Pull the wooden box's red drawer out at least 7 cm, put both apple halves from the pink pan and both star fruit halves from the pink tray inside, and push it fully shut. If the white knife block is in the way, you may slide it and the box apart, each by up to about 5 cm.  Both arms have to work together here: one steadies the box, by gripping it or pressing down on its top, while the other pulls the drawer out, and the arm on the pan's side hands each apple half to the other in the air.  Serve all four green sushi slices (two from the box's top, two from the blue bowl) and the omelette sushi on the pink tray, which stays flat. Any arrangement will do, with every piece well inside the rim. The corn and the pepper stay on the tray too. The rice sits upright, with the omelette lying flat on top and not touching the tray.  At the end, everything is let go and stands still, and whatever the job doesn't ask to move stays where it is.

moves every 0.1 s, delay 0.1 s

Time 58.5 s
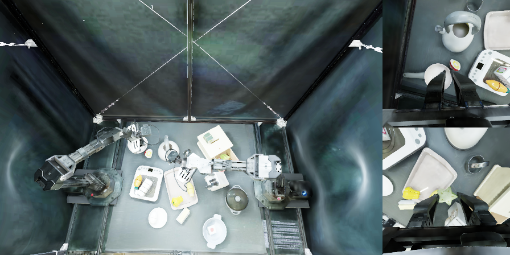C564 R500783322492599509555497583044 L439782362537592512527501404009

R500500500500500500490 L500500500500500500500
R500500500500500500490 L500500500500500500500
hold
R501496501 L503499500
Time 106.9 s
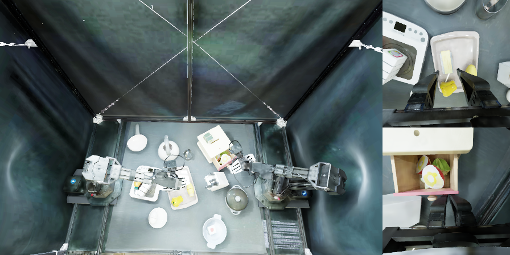C564 R565797341477589539586500551000 L483792307496598520598501518045

R478494527505500505500 L521471472503523493505
R479494525505500505500 L523474470503524493505
R481494521504500505500 L525479468503524493500
R483494519503500504500 L526484467503524494500
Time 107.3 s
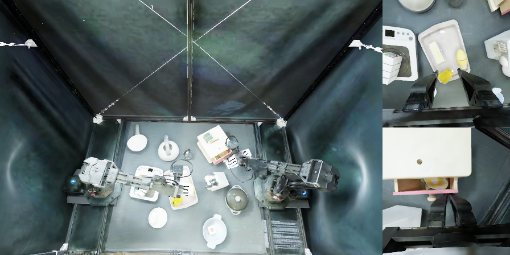C564 R560797350475586544586500551000 L490785299507597522599495491049

R486493516502500503500 L527492466502524495500
R487493513 L527497465502524495500
R490494510 L527500465503524494500
R490494507 L527500465503524494500
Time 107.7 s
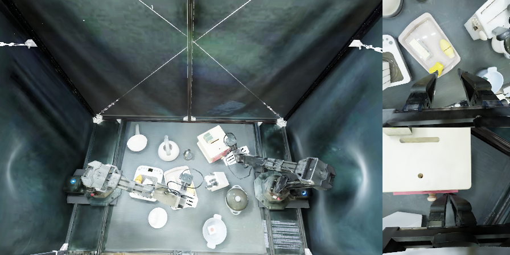C564 R558797353474586545586500550000 L497783290516596521594491467049

R492494505 L528499464503524494500
R492494504 L527499464503524494500
R492493504 L527498463502524494500
R493493504 L527498463502524494500
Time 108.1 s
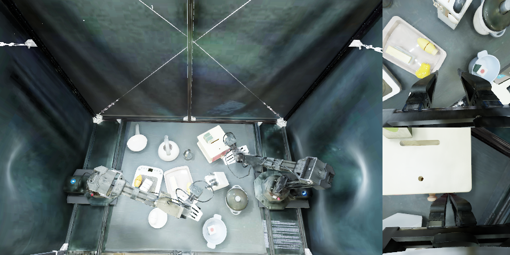C564 R557797354474586545586500550000 L507785278528594518578488439049

R493494504 L528498463502524494500
R494495503 L527497463502523493500
R496497502 L518497473501515495500
R498498501 L516495475501514495500
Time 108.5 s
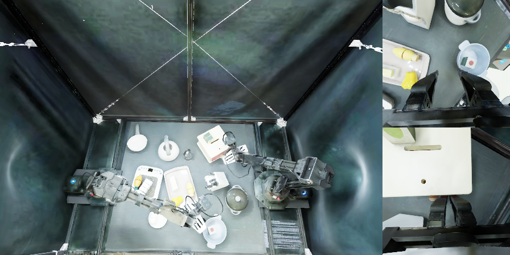C564 R556796355473585545586501550000 L515786268536592512559487420049

R498498501 L516496475501515496500
R498498501 L517495475501515496500
L512495480500511496500
L510493482500509496500
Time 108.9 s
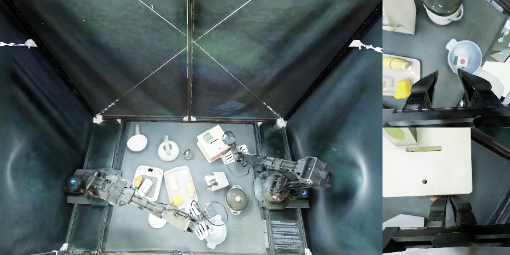C564 R556795355473585545586501550000 L520787262540591508546488412049

L509494483500509497500
L509493483500509497500
L508494483499508497500
L508492484499507497500
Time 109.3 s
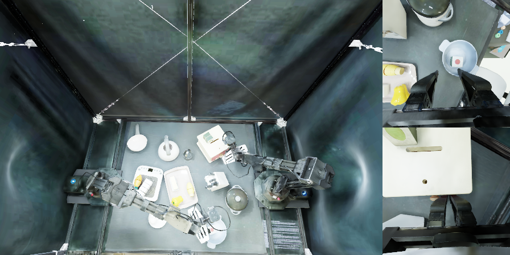C564 R556795355472585545586501550000 L523788259542591505538488408049

L506491487499505497500
L505492488500505497500
L506492486500506497500
L506493485500507497500
